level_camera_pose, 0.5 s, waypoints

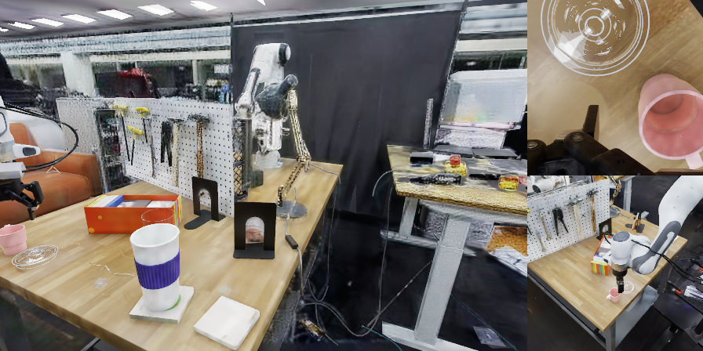R -660 340 622, -2 100 0, -91 -1 -41, 86. Camera 438, 1 30 95, 100 -3 0
R335585405498600500409499459086

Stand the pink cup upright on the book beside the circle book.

R329587408500600500410500456088
